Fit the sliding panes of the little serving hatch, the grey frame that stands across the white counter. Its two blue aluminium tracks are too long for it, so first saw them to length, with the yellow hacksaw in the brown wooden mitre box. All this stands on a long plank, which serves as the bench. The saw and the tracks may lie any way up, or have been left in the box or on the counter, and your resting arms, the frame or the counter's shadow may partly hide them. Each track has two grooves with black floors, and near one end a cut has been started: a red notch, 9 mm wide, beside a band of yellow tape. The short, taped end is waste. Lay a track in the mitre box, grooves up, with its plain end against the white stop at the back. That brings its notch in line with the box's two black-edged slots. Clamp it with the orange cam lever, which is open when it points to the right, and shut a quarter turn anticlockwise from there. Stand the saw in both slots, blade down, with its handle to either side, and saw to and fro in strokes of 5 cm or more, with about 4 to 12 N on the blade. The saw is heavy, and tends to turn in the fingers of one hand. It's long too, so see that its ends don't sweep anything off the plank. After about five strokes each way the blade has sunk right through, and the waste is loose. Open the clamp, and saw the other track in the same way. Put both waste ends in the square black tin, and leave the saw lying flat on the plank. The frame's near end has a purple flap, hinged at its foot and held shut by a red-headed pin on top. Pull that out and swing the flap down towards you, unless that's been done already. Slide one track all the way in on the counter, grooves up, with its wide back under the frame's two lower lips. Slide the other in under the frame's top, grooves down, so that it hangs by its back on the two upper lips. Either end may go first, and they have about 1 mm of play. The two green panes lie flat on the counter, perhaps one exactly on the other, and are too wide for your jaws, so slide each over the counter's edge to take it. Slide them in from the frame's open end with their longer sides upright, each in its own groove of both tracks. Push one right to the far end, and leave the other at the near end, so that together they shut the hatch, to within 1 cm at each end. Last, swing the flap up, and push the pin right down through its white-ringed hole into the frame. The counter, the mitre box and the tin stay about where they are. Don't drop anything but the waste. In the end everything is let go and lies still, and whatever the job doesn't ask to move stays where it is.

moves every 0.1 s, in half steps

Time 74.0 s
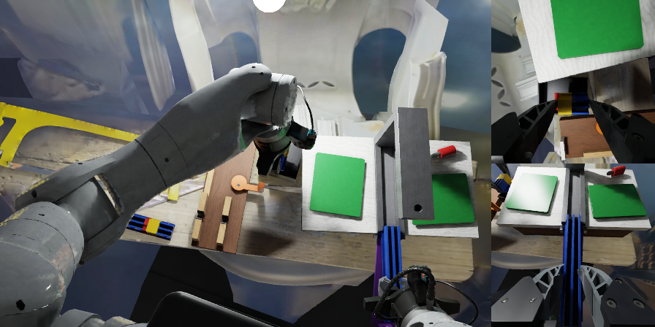C573 R569726262502588548600500496026e610617189 L519733324518598495472500404051e447653278

R501500506 L511502506
R499500506 L511504506
R499500504 L511504506500502502490
R501500506 L511502506e512490518
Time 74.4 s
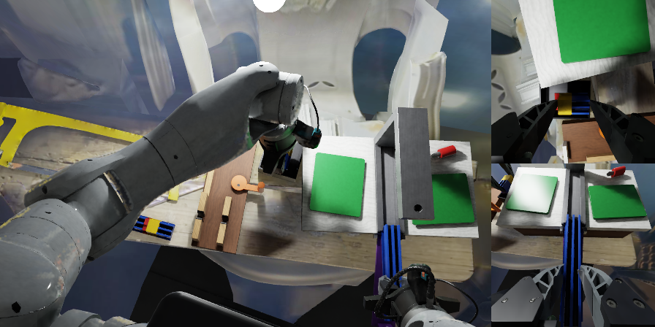C573 R569726263502588548600500496026e610617189 L521734324517598495472500404051e449652279

R501500504 L509500504e503492516
R501500504 L501500504
R501500504
hold
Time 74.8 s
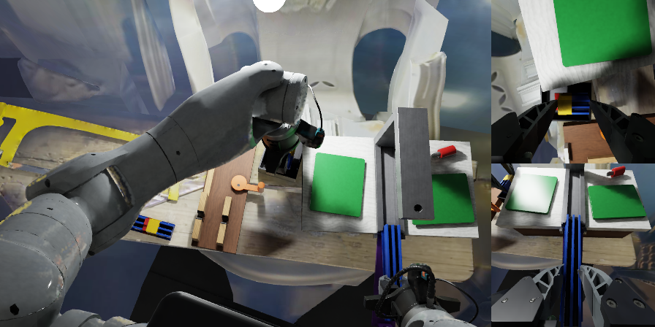C573 R569726263502588548600500496026e610617189 L522734325517598495471500404051e450651281

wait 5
R500498512500500500507 L513506503500502500490
R501496522 L527514505500506500490
R501496533 L523522501
R500498539 L508530500
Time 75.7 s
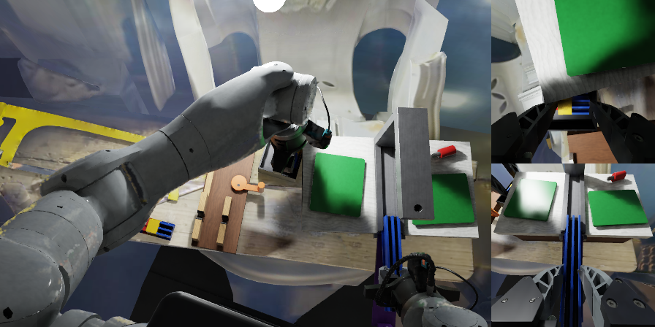C573 R570725268502588548600500496026e609619191 L525737326517598495469501405051e454651282

R501500543 L500536500
R503500542 L502534498
R501500524500502498519 L500518498
R500500508500502498519 L500506498
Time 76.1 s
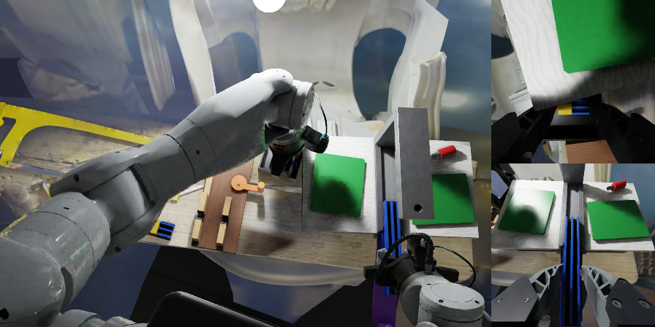C573 R570725275503588548600499495037e608623193 L525742325516599495469500405051e457651281

R497502496500500500511
R497502496
R499502496
R499502494
R499502494
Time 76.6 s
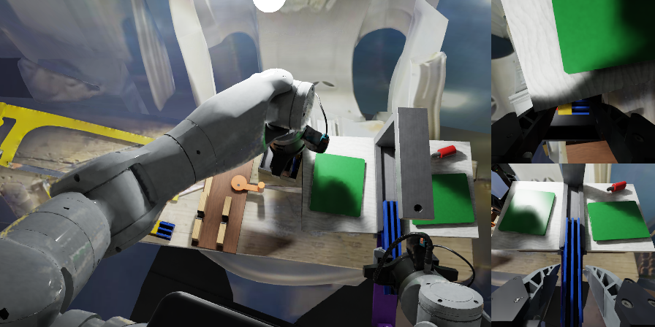C573 R570725275503587548600499495043e608623193 L525742325516599495469500405051e457651281

R499502494 L500500500500500500514
R499502494 L500500500500500500510
R499502494 L500500500500500500508
R499502494
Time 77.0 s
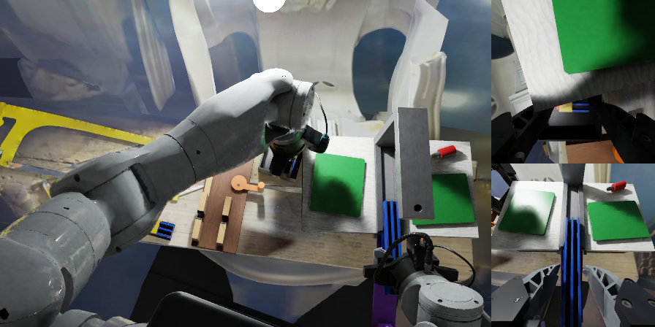C573 R570725275503587548600499495043e608623193 L525742325516599495469500405060e457651281

R499502496
hold
R498502470513498501500
R496504440527498501500
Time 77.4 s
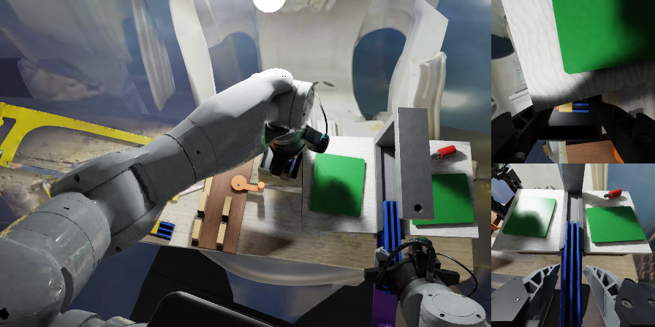C573 R570724273503582557600499496043e608621191 L525742325516599495469500405060e457651281

R495514436512500500500
R493514444508500500500 L490472502
R498502460520500500500 L480442504
R499512437516500499500 L477432509
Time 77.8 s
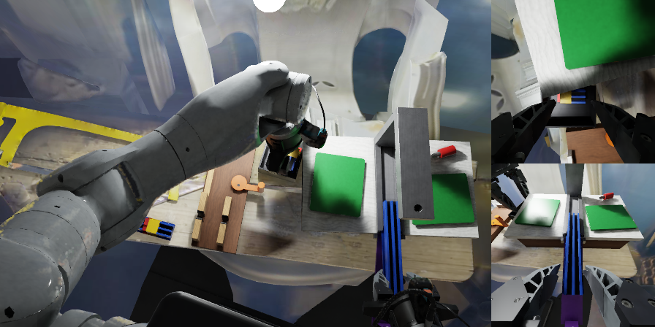C573 R569725264503574567600500496043e608618186 L523735326516598494469500405060e452651282

R499512437516500499500 L460456494
R497510437518500500500 L443478479503500504500
R500512439516500499500 L433492471
R498512460508500498486 L437494472501502504500e429488494
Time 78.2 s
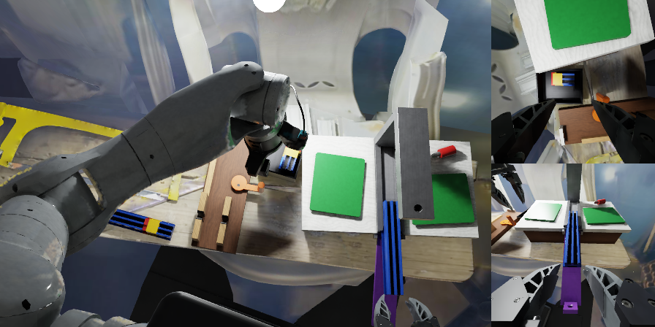C573 R569726253503564577600500496041e607618183 L512730322515599495469500405060e439651280

R496510482500500500486 L429500474e427484495
R500502498500500500492 L428502476501502504500
R500502500500500500483 L429502474501502504500
R500502500500500500484 L430502478
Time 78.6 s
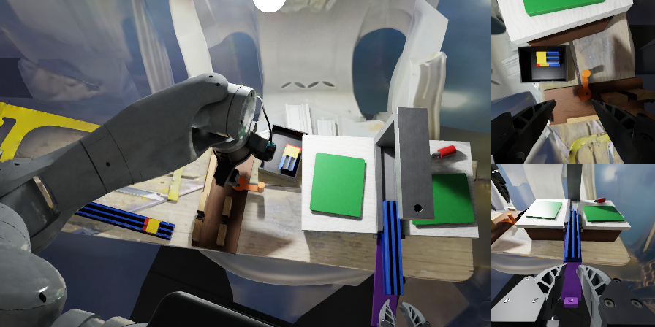C573 R569726252503564577600500496020e607618183 L498730318513599496468500405060e426648277

R500502500500500500491 L430502476501500504500
R499502516 L430502476
R501500533 L432502475501500504500
R503496544 L428504476
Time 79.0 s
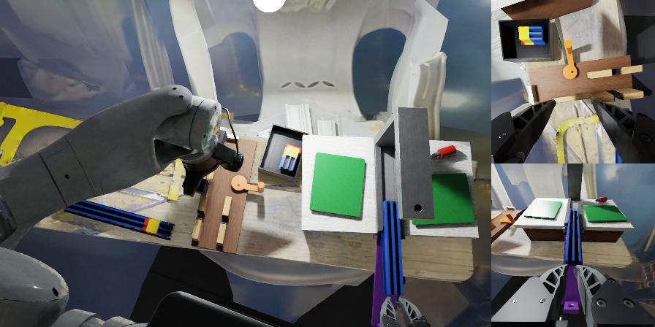C573 R569727255503565576600499496015e606619183 L483730313510599497468500405060e414644272

R504496548e494510499 L429504474501500504496
R502496549e494512499 L428504476e449466482
R503496544 L432504475501500504500e452464483
R503496542 L428504476
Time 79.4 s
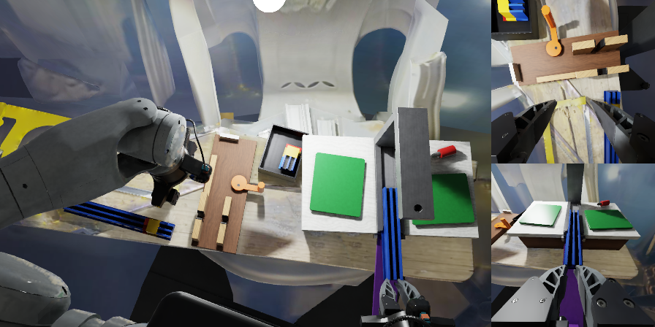C573 R569727263503565576600500496015e605622184 L469731309508600498468501405057e404637268

R504494548 L429504474499500504500
R504496548 L426504477
R504496548 L430504476501500504495
R506496548 L428504476501500506495
